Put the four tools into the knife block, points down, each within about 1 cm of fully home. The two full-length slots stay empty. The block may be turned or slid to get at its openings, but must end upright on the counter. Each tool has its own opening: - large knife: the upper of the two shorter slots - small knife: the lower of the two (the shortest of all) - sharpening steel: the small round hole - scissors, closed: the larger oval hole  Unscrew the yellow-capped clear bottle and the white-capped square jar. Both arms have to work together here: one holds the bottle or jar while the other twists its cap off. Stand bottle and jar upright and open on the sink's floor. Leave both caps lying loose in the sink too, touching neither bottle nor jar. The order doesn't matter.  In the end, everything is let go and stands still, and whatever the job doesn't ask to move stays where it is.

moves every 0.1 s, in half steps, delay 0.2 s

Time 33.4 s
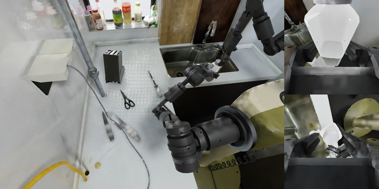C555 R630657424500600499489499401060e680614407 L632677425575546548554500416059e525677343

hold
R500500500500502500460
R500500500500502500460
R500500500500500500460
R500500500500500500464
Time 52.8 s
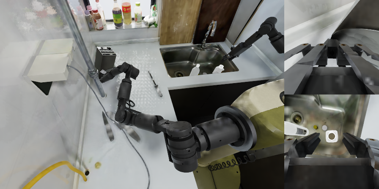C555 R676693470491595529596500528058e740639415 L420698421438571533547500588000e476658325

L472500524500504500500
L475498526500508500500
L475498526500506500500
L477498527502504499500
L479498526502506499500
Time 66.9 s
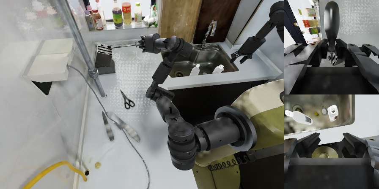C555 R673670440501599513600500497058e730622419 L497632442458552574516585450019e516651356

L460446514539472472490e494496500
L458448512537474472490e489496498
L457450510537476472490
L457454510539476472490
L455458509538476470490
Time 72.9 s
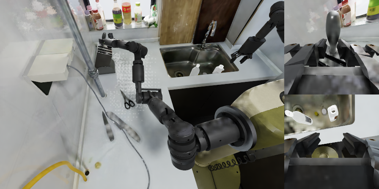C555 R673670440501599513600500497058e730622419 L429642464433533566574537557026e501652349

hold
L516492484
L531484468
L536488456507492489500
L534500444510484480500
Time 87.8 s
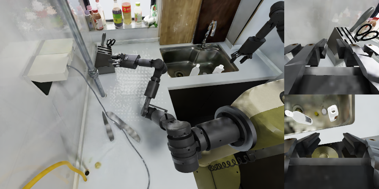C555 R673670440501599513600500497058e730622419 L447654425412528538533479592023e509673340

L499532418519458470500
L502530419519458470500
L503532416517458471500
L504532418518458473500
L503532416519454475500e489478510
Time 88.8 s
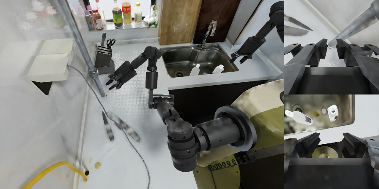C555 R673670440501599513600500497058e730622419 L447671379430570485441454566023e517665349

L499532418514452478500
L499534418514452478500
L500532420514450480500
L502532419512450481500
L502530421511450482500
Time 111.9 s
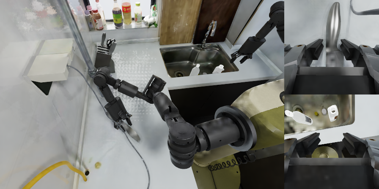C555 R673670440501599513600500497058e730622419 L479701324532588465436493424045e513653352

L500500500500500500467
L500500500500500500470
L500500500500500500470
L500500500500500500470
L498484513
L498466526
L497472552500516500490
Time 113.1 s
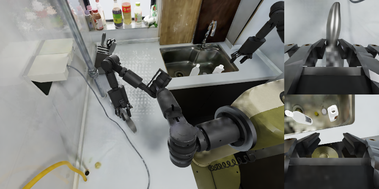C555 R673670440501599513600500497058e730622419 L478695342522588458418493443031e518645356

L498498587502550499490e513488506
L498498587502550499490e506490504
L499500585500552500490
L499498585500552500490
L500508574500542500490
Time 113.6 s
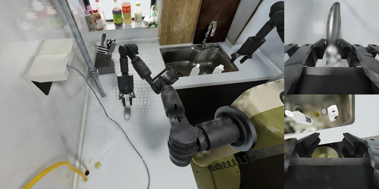C555 R673670440501599513600500497058e730622419 L477695365500588453401494488031e523640359

L499518559500534500490e490492501
L499524534500520500490e489514498
L502532512500506500490
L501520502
L500506500
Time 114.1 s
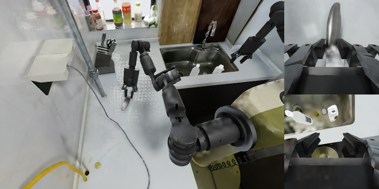C555 R673670440501599513600500497058e730622419 L477699380485588455402493519031e523636360

hold
hold
L500500500500500500526
L500500500500500500526
L500500500500500500524
L500500500500500500508
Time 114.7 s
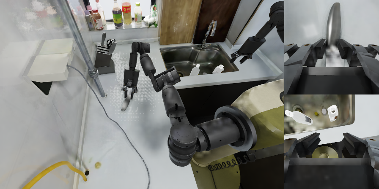C555 R673670440501599513600500497058e730622419 L477700380485588455402493519039e523638360

hold
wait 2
L499498498511500496500
L499498496523502492500
L497498492535500492500
L497498491545498489500e511574477
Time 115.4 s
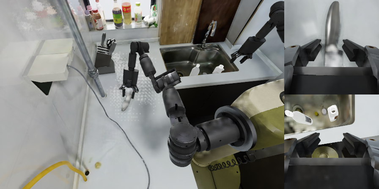C555 R673670440501599513600500497058e730622419 L476700380486591461402494519054e525641359

L498498488549498488500e493568473
L496498489550502487500
L496502489550502487500
L496504489550500487500
L497506491549500488500
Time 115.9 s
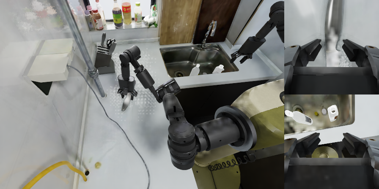C555 R673670440501599513600500497058e730622419 L476699378497600503402496519054e527656354

L497508491546500486500
L497506491537500490500
L497504492529500492500
L499502498515500495500
L500500500
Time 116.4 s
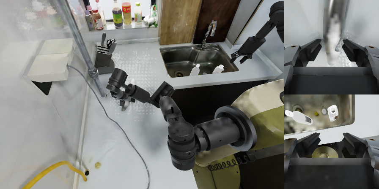C555 R673670440501599513600500497058e730622419 L475701375508590542402500519054e524662350

hold
hold
hold
L503500501500502500460
L505500502500504500460
L503482501500502500460
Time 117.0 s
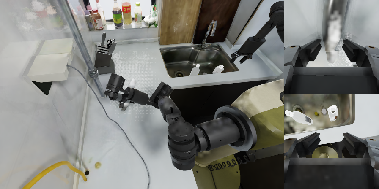C555 R673670440501599513600500497058e730622419 L475701375509588546402500519049e523662350

L502462499500502500463
L501442502500502500463e489452525
L498430501500500500463e486440526
L500438500
L500452500
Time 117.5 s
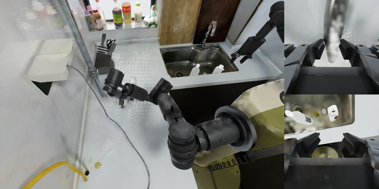C555 R673670440501599513600500497058e730622419 L476692375510588546402501521038e521656352

L500476500
L501494502
hold
hold
L491490516500514513490
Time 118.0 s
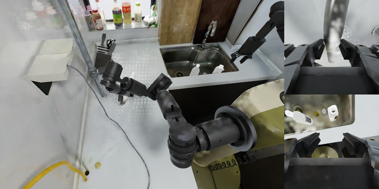C555 R673670440501599513600500497058e730622419 L476683376510588546402500521038e518650355

L481480532502526525490
L476472542505534532490
L476468548504538537490
L476466548502538537490
L476464546502540537490
L478462546502540537490
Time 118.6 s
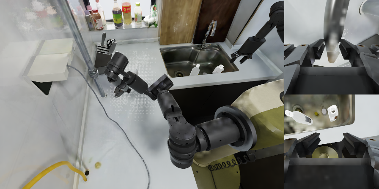C555 R673670440501599513600500497058e730622419 L470677385499588547415475546038e518650355

L480460545502538535490
L481458543502538535490
L480456541502538537490
L479454539502538537490
L481454538500538538490
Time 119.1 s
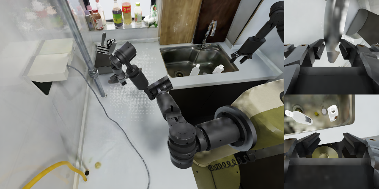C555 R673670440501599513600500497058e730622419 L464666397487585551452450572038e515649355

L481452536501536540490
L481450536501536540490
L482450534498536539490
L484450533498536539490
L483448531501534540490
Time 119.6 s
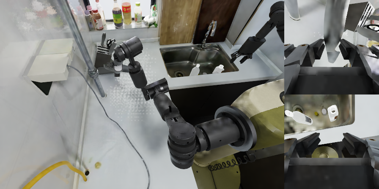C555 R673670440501599513600500497058e730622419 L459653408476578558502441580038e509649353

L485446530499534540490
L486446528497534541490e459494485
L486444528499534540490e457494481
L488444525500534542490
L489444523498532543490
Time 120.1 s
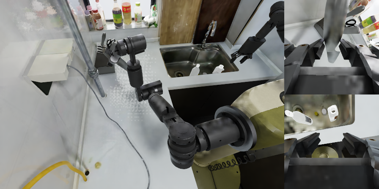C555 R673670440501599513600500497058e730622419 L455639416469568566550452572038e500647350

L493444522498530543490
L493440522498530543490
L495440516498530543490
L496438514500530544490
L499438511498528545490
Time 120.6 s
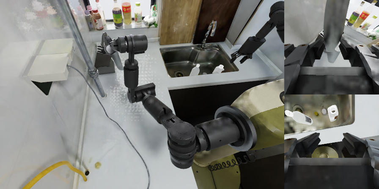C555 R673670440501599513600500497058e730622419 L452623422465555576584482552038e490644345

L505438509498526545490
L506436504499526547490
L507436502499526547490
L507442514501522540490
L504450530501518534490
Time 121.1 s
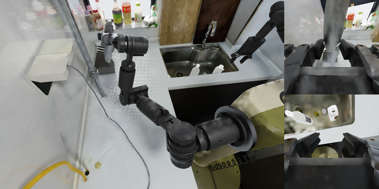C555 R673670440501599513600500497058e730622419 L453606424465541584593523527038e482640340

L497470546500510517490
L492488558
L492494556
L494494551
L496496527
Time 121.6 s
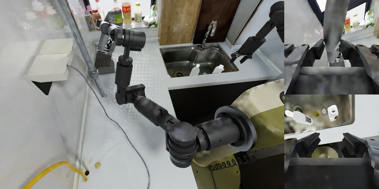C555 R673670440501599513600500497058e730622419 L452597435467534588590541517038e479635339

L500500506
hold
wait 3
L494508502
L488520502498498501490
L489524504
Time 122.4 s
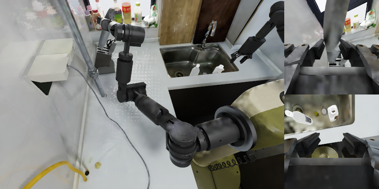C555 R673670440501599513600500497058e730622419 L452597440468534588590541517038e480634340

L491520505
L491518505
L491518505
L493518498
L494516494
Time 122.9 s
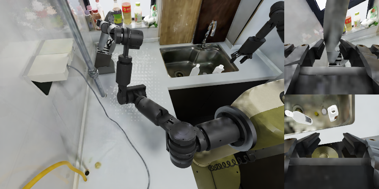C555 R673670440501599513600500497058e730622419 L450601442467534588589541517038e480637339

L496512495
L497508499
L497508499
L499508498
L499508498
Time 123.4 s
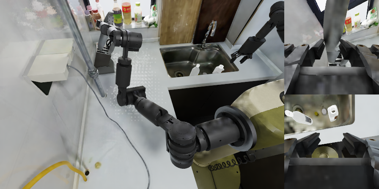C555 R673670440501599513600500497058e730622419 L450602441467532589589542517038e480638339

L497508499
L498508501
L497508499
L499506498
L499506498
L497508499
L500508500
L500508500
L497508499
L505494496
L511484496497500497490
L513480495
L513476495
L508484497
L502496499
hold
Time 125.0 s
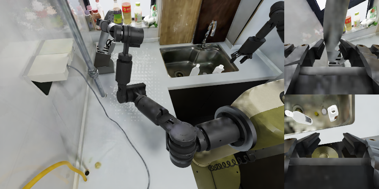C555 R673670440501599513600500497058e730622419 L451599440467536587590541517038e480634340

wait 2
L497504499
L495506498
L494508496
L492508496
L496504499
hold
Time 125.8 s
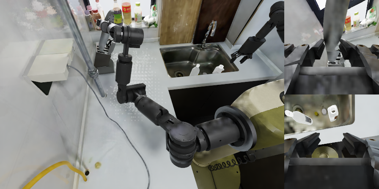C555 R673670440501599513600500497058e730622419 L451600440468536587590541517038e480635340

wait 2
L496506499
L491512499
L489514498
L489512499
L491514499
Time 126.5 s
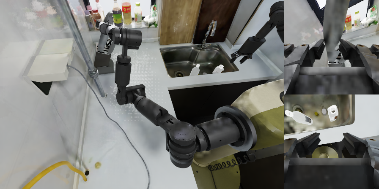C555 R673670440501599513600500497058e730622419 L449602439468536587590541517038e479637339

L491514499
L494508500
hold
hold
hold
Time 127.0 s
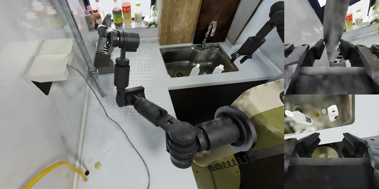C555 R673670440501599513600500497058e730622419 L447605439467536587590541517038e479638338

L499508511493498498490
L498514520489496498490
L496516525489494498490
L493518528487494498490
L487528524487494498490
L482534521489494498490
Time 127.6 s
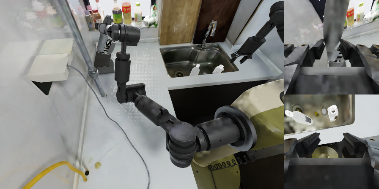C555 R673670440501599513600500497058e730622419 L446608443465543583590541517038e480634340

L479544512493496498490
L477552500
L475558494
L473560495
L475558496
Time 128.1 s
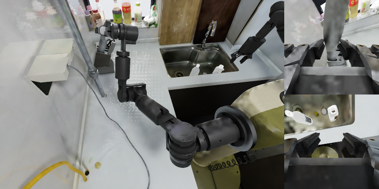C555 R673670440501599513600500497058e730622419 L441619447463549579590541516038e481635340

L477556495
L477556495
L477556495
L479552494
L480546496
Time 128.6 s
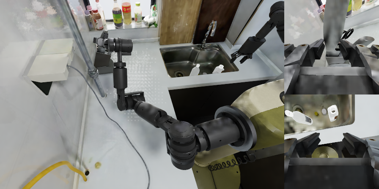C555 R673670440501599513600500497058e730622419 L435634445463549579590541517038e479646335

L489526498
L497508499
hold
hold
hold
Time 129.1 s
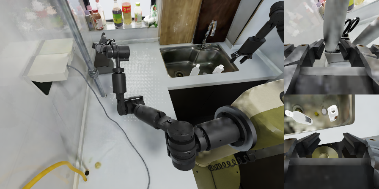C555 R673670440501599513600500497058e730622419 L431641445463549579590541517038e479651332

L500500500500500500514
L500500500500500500511
L500500500500500500510
L500500500500500500506
hold
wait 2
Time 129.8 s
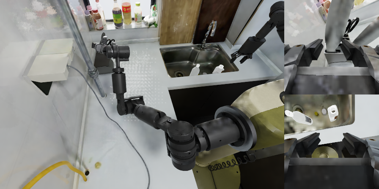C555 R673670440501599513600500497058e730622419 L431641445463549579590541517046e479651332

L508488480
L519476462
L529470454
L538464449
L540466457
